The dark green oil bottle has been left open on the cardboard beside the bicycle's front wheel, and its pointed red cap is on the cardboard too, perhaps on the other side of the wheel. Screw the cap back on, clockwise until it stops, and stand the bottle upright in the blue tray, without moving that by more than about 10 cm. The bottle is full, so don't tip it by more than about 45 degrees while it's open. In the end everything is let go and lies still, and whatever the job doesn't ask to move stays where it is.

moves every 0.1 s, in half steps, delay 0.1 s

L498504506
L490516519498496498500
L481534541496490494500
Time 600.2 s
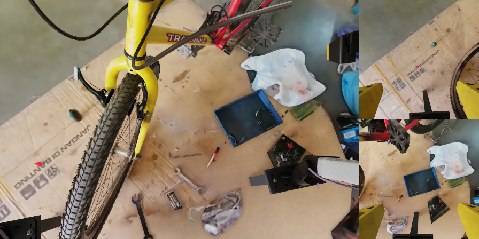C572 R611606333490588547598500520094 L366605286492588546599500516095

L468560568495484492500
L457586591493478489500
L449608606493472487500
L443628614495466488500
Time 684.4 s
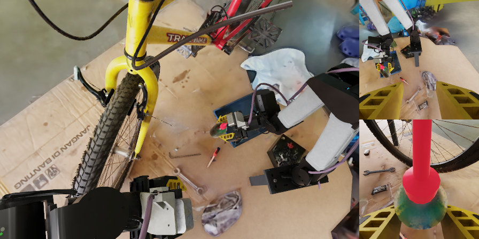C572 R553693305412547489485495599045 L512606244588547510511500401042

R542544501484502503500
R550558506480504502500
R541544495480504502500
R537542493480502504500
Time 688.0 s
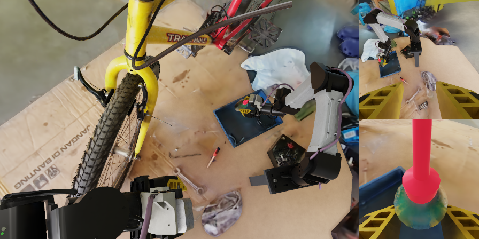C572 R597744352418548530527487595045 L512606244588547510511500401042

R484510449472502518500
R484510449472502518500
R484510449472502518500
R484508453475502516500
R487502465479502512500
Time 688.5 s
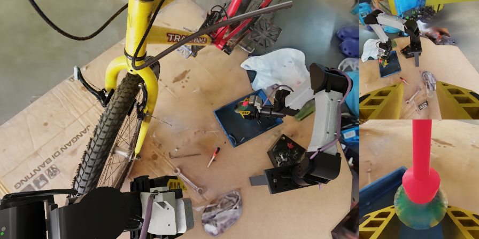C572 R596746348416547528528494596045 L512606244588547510511500401042

R492498479485500509500
R495496488492500505500
R498498494
hold
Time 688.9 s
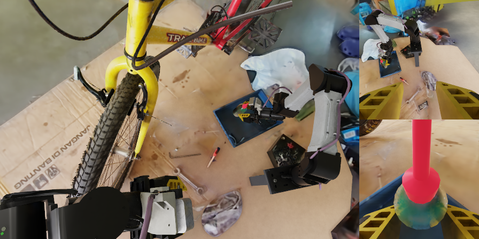C572 R595746345414545525529502596045 L512606244588547510511500401042

hold
hold
hold
R500522502
R500540502
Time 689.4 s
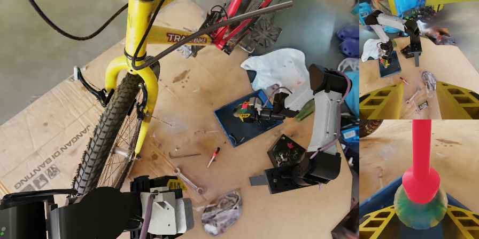C572 R595746345414545525529502596045 L512606244588547510511500401042

R500552502
R500536500
R500528502
R501522508
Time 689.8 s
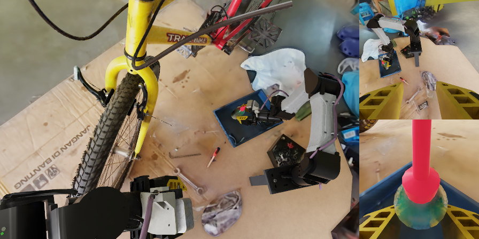C572 R595753344414545524529504596045 L512606244588547510511500401042

R503526510
R502522504
R500520502
R500520502
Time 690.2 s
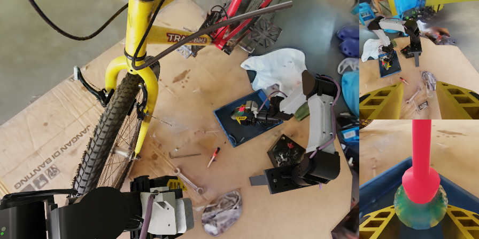C572 R595756345414545524529503596045 L512606244588547510511500401042

R502518504
R502516504
R500514502
R500512502
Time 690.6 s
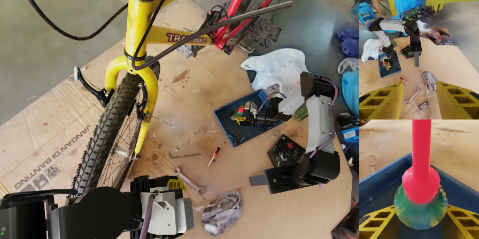C572 R595758345414544525529502596045 L512606244588547510511500401042

R500512502
R502512502
R502512500
R502512500
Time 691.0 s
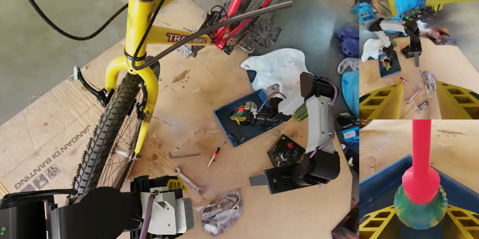C572 R595758345413543525529502596045 L512606244588547510511500401042

R502512500
R502512500
R502512500
R504510500500500494500
R504510500500500494500
R504510500500500494500
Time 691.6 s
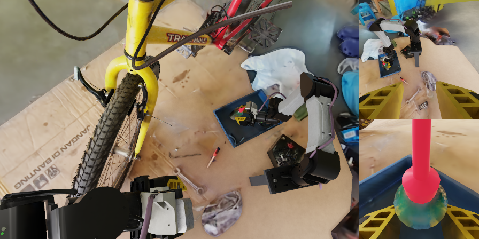C572 R595758345413542525529503596045 L512606244588547510511500401042

R504510500500500494500
R504510500498500494500
R504506500498500494500
R504502500498500494500
R504502498498500494534
R504502500500500494534
R502498500500500496521
R498492498
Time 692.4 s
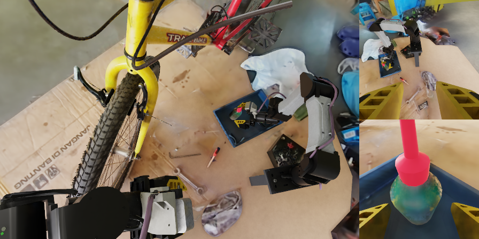C572 R596759346415546526529501596078 L512606244588547510511500401042

R498490498
R496488498
R510474497
R523458494
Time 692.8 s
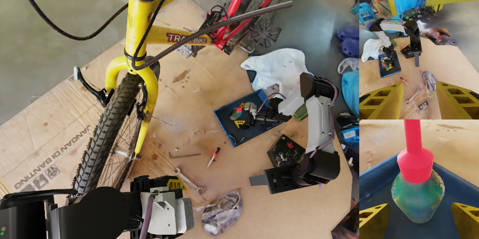C572 R595760344415547525529501596078 L512606244588547510511500401042

R545434494502504504500
R564410503506512502500
R574398508508514503500
R574396506508514501500
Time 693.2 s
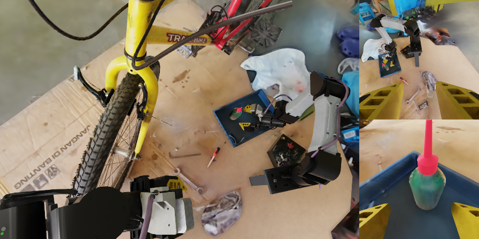C572 R603751341417547529535503594078 L512606244588547510511500401042

R546426504506508502500
R520454502
R504478504
R496482502
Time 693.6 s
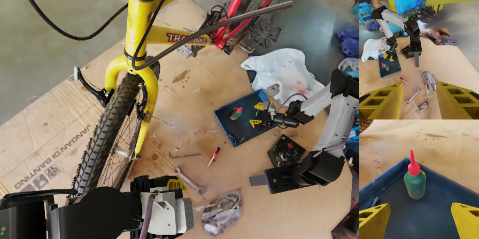C572 R610744341418546534539501592078 L512606244588547510511500401042

R496482506
R497482508
R497484508
R499484510
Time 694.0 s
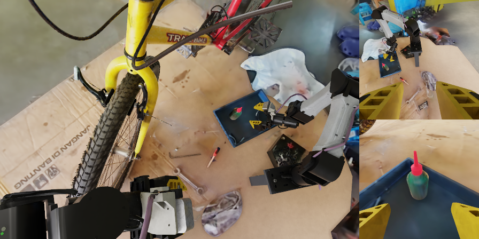C572 R609743340418546533538503592078 L512606244588547510511500401042

R501488508
R500492506
R500496502
hold
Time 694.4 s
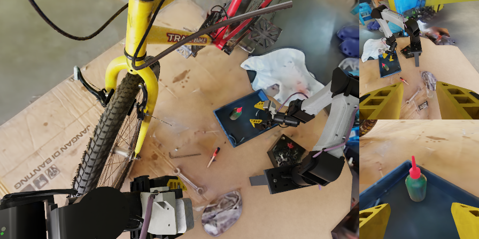C572 R610742341417545534538502592078 L512606244588547510511500401042

hold
hold
hold
hold
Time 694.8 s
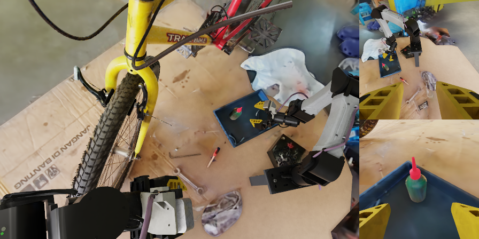C572 R609742341417545534538502592078 L512606244588547510511500401042

hold
hold
hold
hold
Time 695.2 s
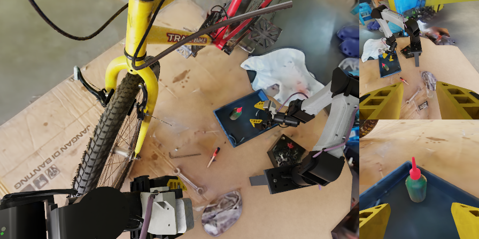C572 R609742341417545534538502592078 L512606244588547510511500401042

hold
hold
hold
hold
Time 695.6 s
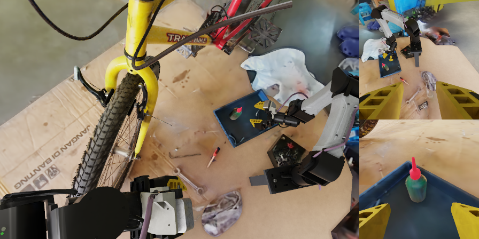C572 R609742341417545534538502592078 L512606244588547510511500401042

hold
hold
hold
hold
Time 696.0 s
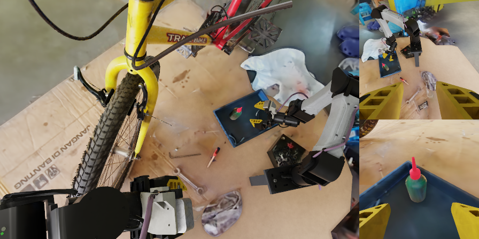C572 R609742341417545534538502592078 L512606244588547510511500401042

done
